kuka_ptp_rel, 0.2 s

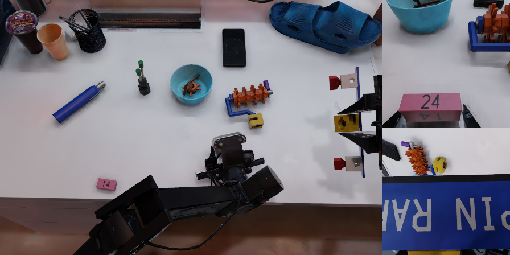R joints -16 90 91 -72 -38 67, 353 -275 231, 36 53 -77, -87 -10 -48, 34. L joints -61 136 88 -13 -64 -57, 381 -43 23, 88 26 -41, 28 -96 -2, 46. Camera 17 -3 843, 46 5 -89, 5 -100 -3

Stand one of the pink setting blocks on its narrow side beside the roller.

R: GRIP(23.2)
L: PTP_REL {A1 -0.24, A2 1.77, A3 0.84, A4 1.72, A5 -0.91, A6 0.74}
L: GRIP(35.8)
